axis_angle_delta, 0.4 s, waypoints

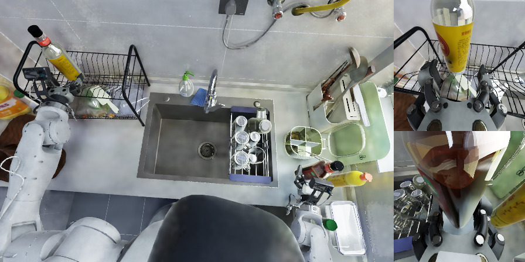R 420 -371 113, 99 3 -14, 3 -100 0, 70. L 458 618 296, 90 36 -23, 37 -93 0, 85. Camera 185 38 931, 31 9 -95, 28 -96 0

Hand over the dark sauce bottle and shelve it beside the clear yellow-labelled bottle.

right position: 0.0 15.6 4.4; rotation: 0.00 0.01 1.00 22.8; gripper: 3.0
left position: -4.3 -13.6 2.3; rotation: 0.00 -0.01 -1.00 26.7; gripper: 10.4
